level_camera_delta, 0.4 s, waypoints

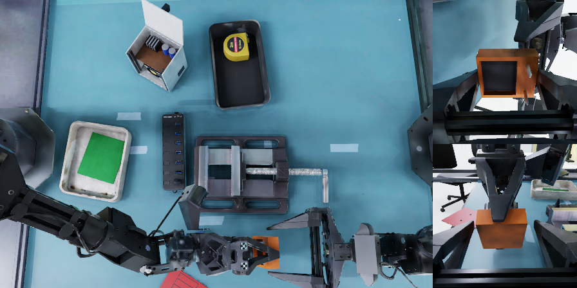R 86 704 -41, -100 1 -1, -1 0 100, 70. L 60 714 -46, 92 39 1, 39 -92 -1, 62. Camera 806, -3 98 22, 100 3 0

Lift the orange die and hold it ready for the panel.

R498501498501499499501 L500500500500500500485
